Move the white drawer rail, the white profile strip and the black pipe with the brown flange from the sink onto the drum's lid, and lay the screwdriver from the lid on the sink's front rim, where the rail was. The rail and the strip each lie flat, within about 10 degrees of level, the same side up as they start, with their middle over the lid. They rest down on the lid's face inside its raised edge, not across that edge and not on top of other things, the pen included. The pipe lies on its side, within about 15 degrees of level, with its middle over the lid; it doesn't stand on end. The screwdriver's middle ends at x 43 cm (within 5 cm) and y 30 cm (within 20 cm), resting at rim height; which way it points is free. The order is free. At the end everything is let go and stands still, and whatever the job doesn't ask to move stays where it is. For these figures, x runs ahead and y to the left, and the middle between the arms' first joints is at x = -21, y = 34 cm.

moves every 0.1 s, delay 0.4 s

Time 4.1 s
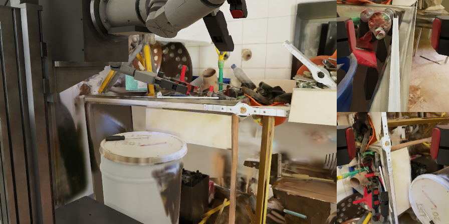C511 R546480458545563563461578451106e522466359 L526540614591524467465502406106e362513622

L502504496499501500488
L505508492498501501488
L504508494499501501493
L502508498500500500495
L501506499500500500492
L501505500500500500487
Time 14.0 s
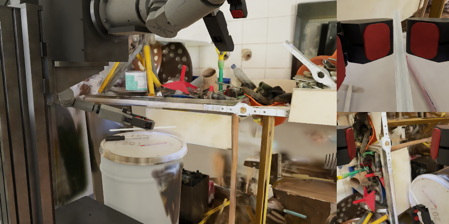C511 R546480458545563563461578451106e522466359 L481586597593531521523500403002e320542539

L499517502
L500514501
L501510500
L500505500
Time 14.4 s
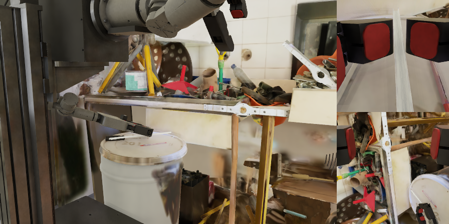C511 R546480458545563563461578451106e522466359 L478596599584534542545500411002e335532512

hold
hold
hold
R510498513499499499500 L500498500500500500540
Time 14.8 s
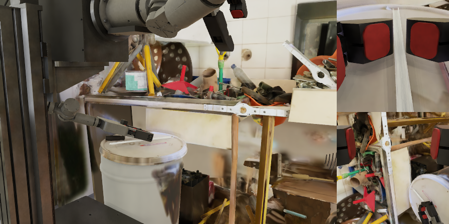C511 R546480458545563563461578451106e522466359 L478602599583534544546500411002e336533512

R521497526497497499500 L500497500500500500540
R534495543495496499500 L500495500500500500536
R543494555494495498500 L500493500
R542496563494494497500 L500488499500500500514
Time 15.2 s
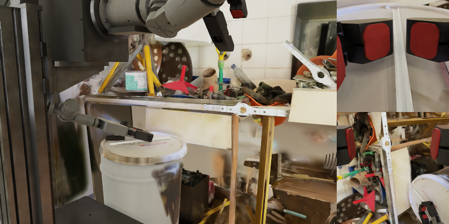C511 R547480459545563563461578451106e522464359 L478602600583534544546500411008e336533512

R538498569493493497500 L500483499500500500524
R523506573491492497500 L497480502500500500522
R508513576490491497500e486409553 L494478505500500501528
R488520575489490496500e482414566 L480478511500500501527
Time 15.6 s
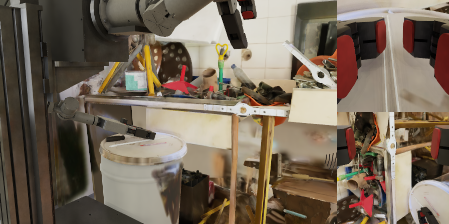C511 R561477479543566562467575443106e525449363 L477599600583534544546501411050e336532512

R476523573489491496500 L468479517501500500532
R469526571489491497500 L461489520
R467527569490490496500 L457499521
R467527569490490496500 L465501517500501500500e457502527
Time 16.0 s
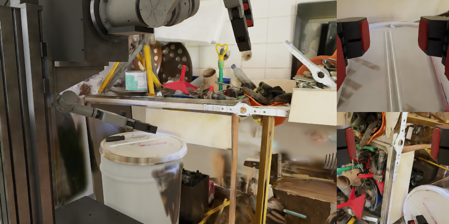C511 R569480510539572558479568430106e522417380 L475589602584533544546500411090e332531510

R467527569489491496500 L476500512e467500523
R465528568490490494500 L488500505
R464528567492488493500 L497500501
R462530565493486489500
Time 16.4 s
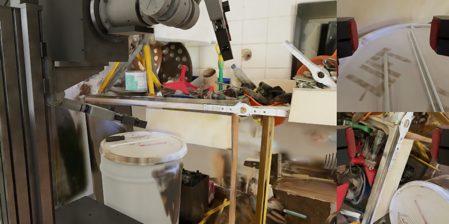C511 R556490540536578551493557418106e516393415 L459585610584533544546500411106e318531515

R459531563495485486500e458517568
R456530561498482482500
R455530558500479478500
R456528551502478476500
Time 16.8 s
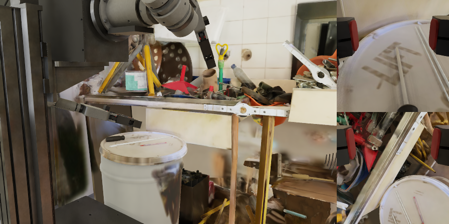C511 R542501570537580547511546412106e508391452 L454586613584533543546501411106e310531520

R458527544503478476500e503531548
R458526541504477476500e549543565
R458522545506475475500e562564573
R456521546507472477500e550571561
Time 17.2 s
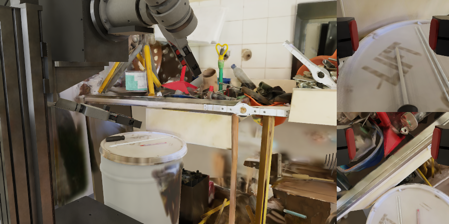C511 R523513595544569557547536419106e488400476 L454586613584533543546501411106e310531520

R461520540507472479500e530561539
R468518534505473480500
R473516532504473481500
R476516530504474482500e526532510 Le496501504
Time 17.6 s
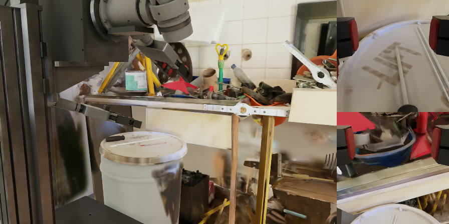C511 R508523612544550575580517442106e498418498 L454586613584533543546501411106e310531520

R477515528504475483500e534534507 Le496501504
R482513521503481487500
R487512515502486490500
R492511510501491494500e522519500
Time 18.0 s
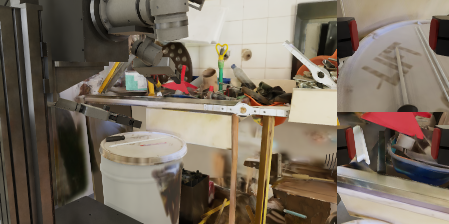C511 R495531627522533592598494479106e506436508 L454585613584533544546500411106e310531521

R495511505500495497500e524521500
R499512503
R501512502
R500507501
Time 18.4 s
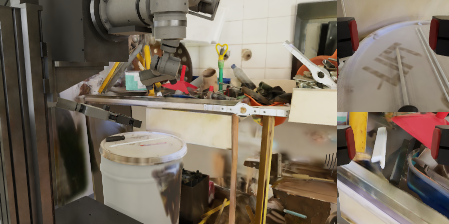C511 R488536636502526596597476504106e516447511 L454585613584533544546500411106e309531521

R499502500e507507499
Re507505499
hold
hold
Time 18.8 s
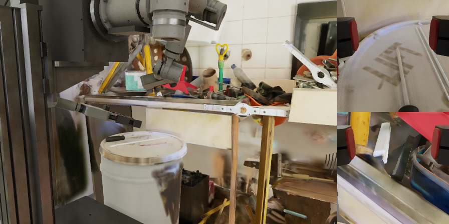C511 R489540637501527596596475506106e521453511 L454585613584533544546501411106e309531521

hold
R498504509500500500469
R496508518501500500469
R497511515501500500486e504522502
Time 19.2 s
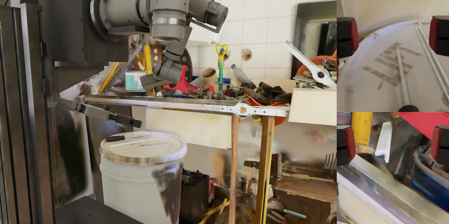C511 R488541637500527596596474507106e522455511 L454585613584533544546501411106e309531521

R497514509500500500494e508523500
R499512507499500500505
R500509506499500500483
R499507506500500500493
R499506505e508516498
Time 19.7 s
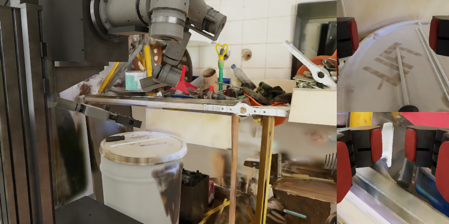C511 R486544643500525597596474507051e522460512 L454585613584533544546501411106e309531521

R499504505500500500511e511516497
R500503505500500500488
R501502504500500500475
R500501502500500500481
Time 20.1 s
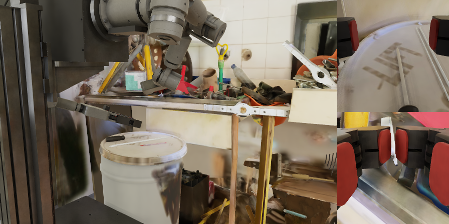C511 R487547646501526597596474506027e523465512 L454585613584533544546501411106e309531521

R499497502
R498494503e507503498
R498490500e510500497
R499485498
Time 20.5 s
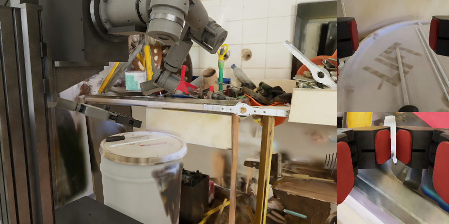C511 R487548648500526597596474507005e525469511 L454585613584533544546501411106e309531521

R500490499
R501497500
hold
hold
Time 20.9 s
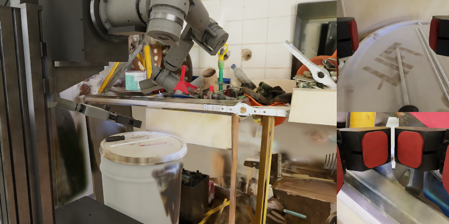C511 R485546647500527596596474507002e527469511 L454585613584533544546501411106e309531521

hold
hold
R502499486
R504498473
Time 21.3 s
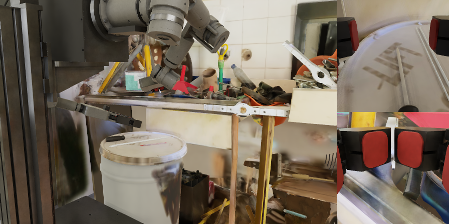C511 R485544647500526596596474507002e528467511 L454585613584533544546501411106e309531521

R504498457501501500499
R502497445502502501499
R496498440504505502499
R491501439505507502499
R488502439504507502499
R487502439504507502499
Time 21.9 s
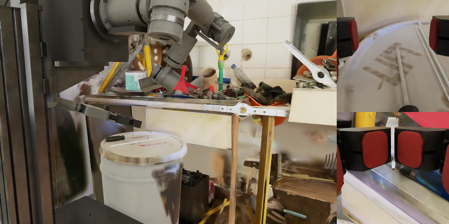C511 R487543633501526597597475506002e531467509 L454585613584533544546501411106e309531521

R489505439505508502499e472562494
R489508439505508502499e468567487
R495521443503508502499
R500533448502509501499
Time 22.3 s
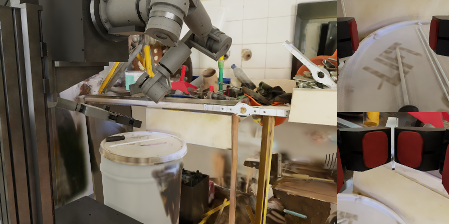C511 R484544607510520598597477495002e527481509 L454585613584533544546501411106e309531521

R506543456501510500499
R512551462500510500499e484552461
R512552464499509500499e487546458
R513553464499509500499
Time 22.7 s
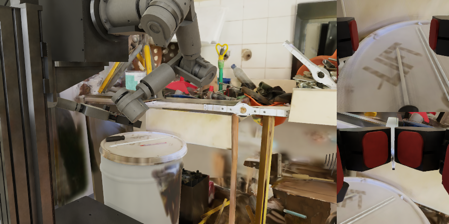C511 R480550582521514597596480482002e514507503 L454585613584533544546501411106e309531521

R512553468498509500499
R511554470496508500499
R509546478496506501499
R506538486496505501499
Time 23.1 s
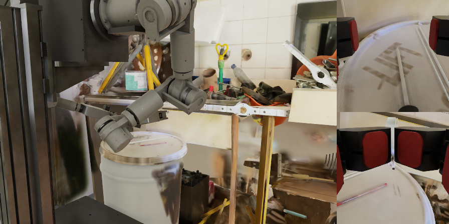C511 R485571566535513593592479468002e504528487 L454585613584533544546501411106e309531521

R503529493498503500499
R501522498
R500517499
R499513499
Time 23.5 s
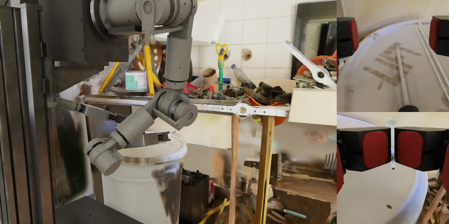C511 R490592555544518588589477460002e497537475 L454585613584533544546501411106e309531521

R499507500
Re503502497
Re504502497
hold
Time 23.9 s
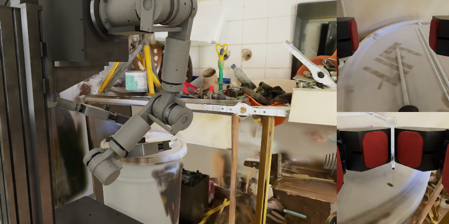C511 R491600554546518587588477458002e494539470 L454585613584533544546501411106e309531521

hold
hold
hold
hold
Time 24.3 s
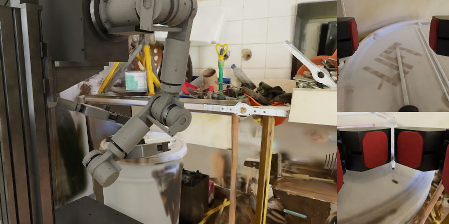C511 R490601554546518587588478458002e494540469 L454585613584533544546501411106e309531521

R500497500500500500539
R500495500500500500539
R500493499499500500537
R500491500500500500506
R501486501500500500515
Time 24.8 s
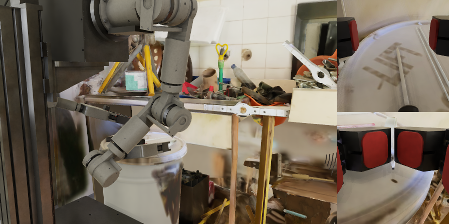C511 R490601554546519587588478458008e494540469 L454585613584533544546501411106e309531521

R500483500500500500521
R506477502501499500533 L508498496501506498500
R512474503500498500535 L517496492501512497500
R520474494501490502519e555491507 L527493489501518496500
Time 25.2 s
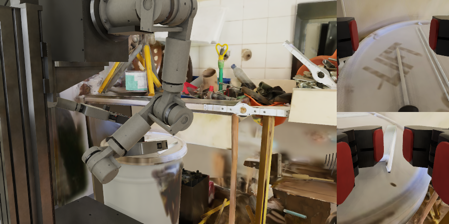C511 R490598554546520587588478459052e496539471 L454585613584533544546501411106e309532523

R526475484503481504515e579484502 L533491486501522495500
R531478478503477505500 L535487485501524495500
R530481477503476506500 L536483485502524495500
R529482476503475505500 L538469487502522496500
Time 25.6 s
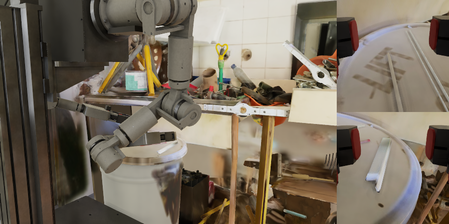C511 R493589554542520589590479462102e505536475 L459584610590530533534500406106e304534538

R528482476503475505500 L539458487501521498500
R528482476503475506500 L535448489502516500500
R527482476503475506500 L531442492502512501500e532458559
R526483476502476505500 L531443492501510502500
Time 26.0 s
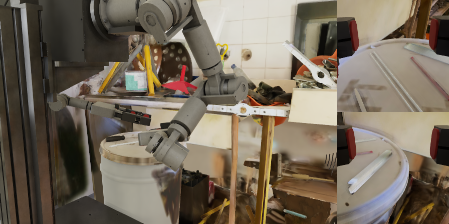C511 R505579545508517598599487494106e538524475 L475578602597523500500500400106e303532586

R525483477502476505500 L532443493502509502500
R521487481502480504500 L541448500501506503500
R516490485502485503500 L550453504501505504500e556468523
R508495491501492502500 L562463511499502507500e570471518
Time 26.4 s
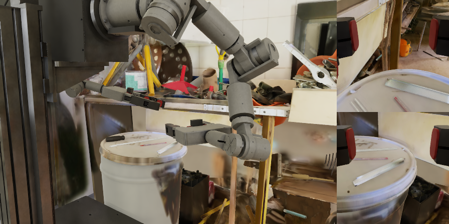C511 R516572535470512595595496531106e558507471 L490555596595523477477500403106e317515619

R502499497 L572472518498498510500e579469512
L577479524497495511500e584467504
L577483527497494511500e584465495
L560490521497495507500
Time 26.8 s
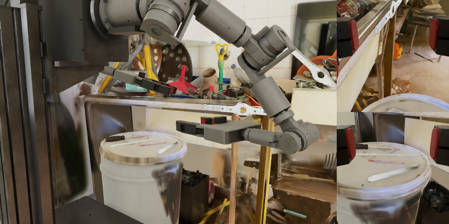C511 R525567528445507583584499555106e564502465 L505538596592526470470497405106e335501631

Re504497496 L549497515495496504500
Re504496496 L533504511496497503500
L519506504497499502500
L510507502
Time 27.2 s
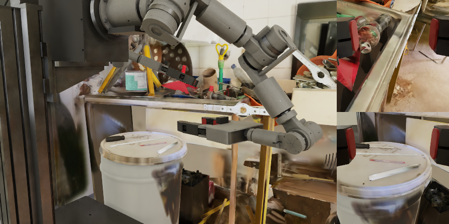C511 R525567527445507583583499556106e564502464 L534530606589537475477488403106e365490632

L506509500e508515490
L503505499e504513493
L500504500
hold
